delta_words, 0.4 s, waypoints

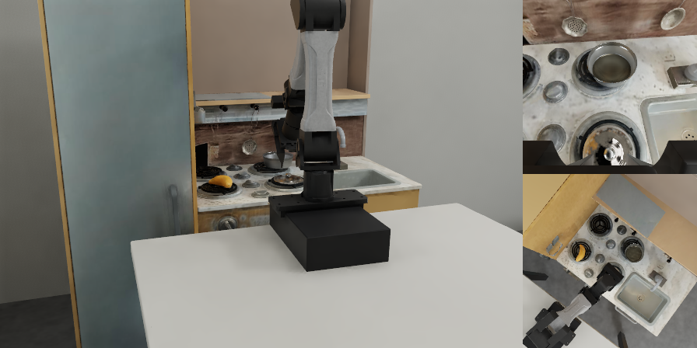R 76 361 1376, -13 72 68, 98 -1 19, 40. Camera 426, 0 27 96, 100 0 0

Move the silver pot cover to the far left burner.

R left 3 down 23 away 5 tipaway 2 close 1
